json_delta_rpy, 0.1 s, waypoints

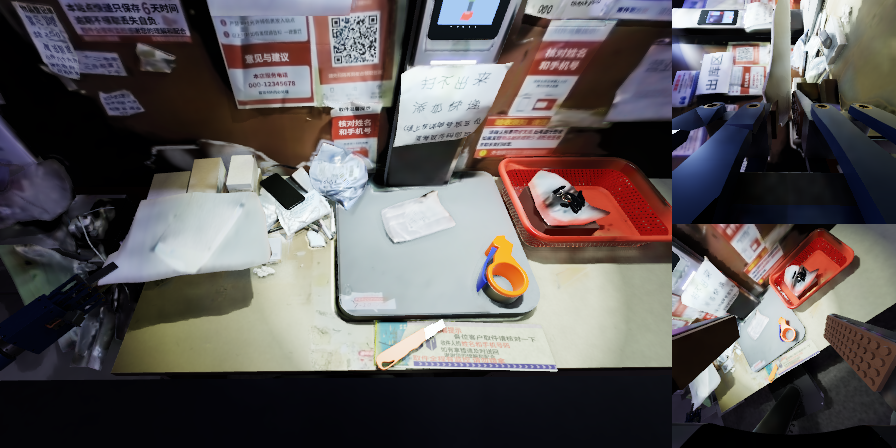R 248 -508 540, 57 -1 -82, -52 -78 -35, 75. L 349 463 165, 79 -62 -1, -1 1 -100, 12. Base. Head 0 53. Camera 23 1 760, 60 -1 -80, -1 -100 0

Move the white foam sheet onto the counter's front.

{"right": {"position": {"x": 0.4, "y": -0.3, "z": 0.2}, "rotation": {"roll": 0.0, "pitch": -0.1, "yaw": 0.0}}, "left": {"position": {"x": -55.1, "y": -12.5, "z": 14.6}, "rotation": {"roll": -1.1, "pitch": 0.5, "yaw": 1.6}, "grip": 0.00}, "base": {"forward": 0.0, "left": 0.0, "turn_left": 0.2}, "head": {"pan": 0.0, "tilt": -0.3}}
